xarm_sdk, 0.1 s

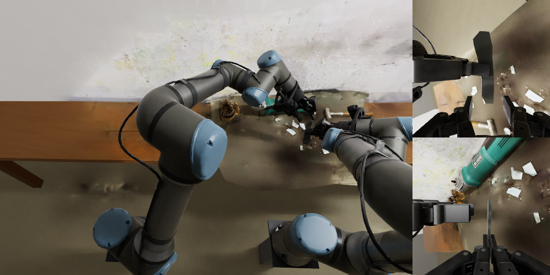R 390 -383 160, 39 63 -67, -26 -62 -74, 5. L 445 -375 180, -26 -62 -74, 29 68 -67, 51. Camera -134 1 953, 52 3 -85, 3 -100 -1
right.set_servo_cartesian([389.6, -383.0, 160.1, -132.0, -4.4, -27.7])
right.set_gripper_position(46)
left.set_servo_cartesian([445.1, -375.1, 179.6, -137.8, -0.2, 157.1])
left.set_gripper_position(492)

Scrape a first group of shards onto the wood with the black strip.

right.set_servo_cartesian([389.6, -383.1, 160.3, -132.0, -4.5, -27.7])
right.set_gripper_position(0)
left.set_servo_cartesian([448.8, -368.0, 187.3, -137.8, -0.2, 157.1])
left.set_gripper_position(489)
